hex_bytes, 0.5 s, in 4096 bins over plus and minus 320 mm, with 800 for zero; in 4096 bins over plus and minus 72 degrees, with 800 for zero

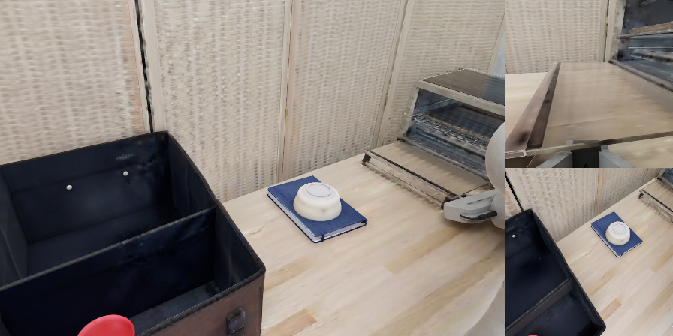R 521 536 790, -35 37 86, 92 0 38, 0. Camera 556, 1 50 87, 100 -2 0

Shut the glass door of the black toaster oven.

8348017F7824830862FFF
